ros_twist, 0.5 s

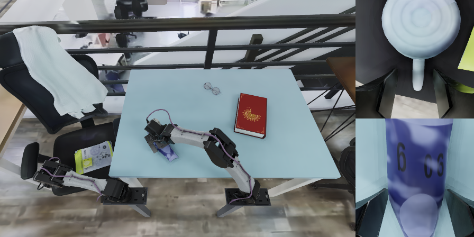R 271 136 19, 39 27 -88, 59 -81 1, 87. L 146 792 -292, 42 23 -88, 49 -87 1, 53. Camera -181 30 974, 55 1 -84, 1 -100 -1

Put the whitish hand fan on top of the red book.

right_twist: {linear: {x: 0.000, y: -0.001, z: 0.000}, angular: {x: 0.00, y: 0.00, z: 0.00}}
right_gripper: {position: 0.087}
left_twist: {linear: {x: -0.001, y: -0.001, z: -0.004}, angular: {x: 0.00, y: 0.00, z: 0.01}}
left_gripper: {position: 0.052}
